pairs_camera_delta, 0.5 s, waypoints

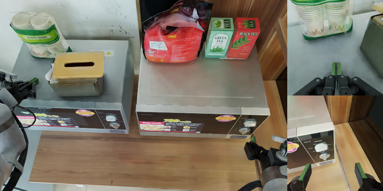R 421 159 842, 25 -44 86, 96 21 -18, 85. L -429 -54 970, 32 -50 81, 94 27 -21, 0. Camera 1122, -6 -48 -88

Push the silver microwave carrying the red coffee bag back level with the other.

R: position x=+0 y=+0 z=+0 rotation rx=+0.1 ry=+0.0 rz=-0.1 | L: position x=+2 y=-56 z=+41 rotation rx=+0.2 ry=+0.4 rz=-0.1 grip=+1
